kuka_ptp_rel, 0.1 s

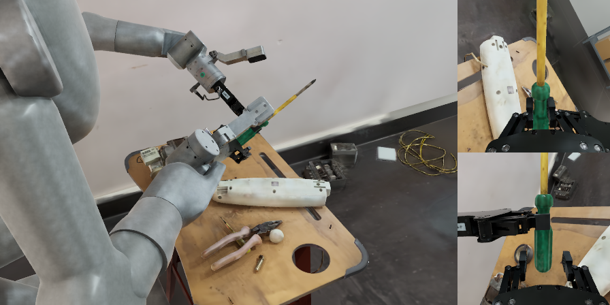R joints 10 26 -53 -99 65 12 -21, 417 45 166, 66 59 -47, 31 -78 -54, 45. L joints -24 37 42 -78 -67 38 -28, 468 64 180, 32 -83 -45, -50 -55 67, 17. Camera 44 -714 795, 33 72 -62, 91 -42 0

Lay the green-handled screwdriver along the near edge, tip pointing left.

R: PTP_REL {A1 0.34, A2 -0.46, A3 0.03, A4 0.44, A5 0.26, A6 0.49, A7 -0.30}
R: GRIP(39.9)
L: GRIP(0.0)
